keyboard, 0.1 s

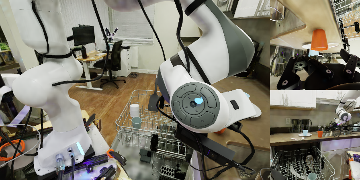R 287 307 371, 57 57 58, -71 -1 71, 88. Camera 410, 0 46 89, 100 0 0

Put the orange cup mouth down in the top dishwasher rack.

-
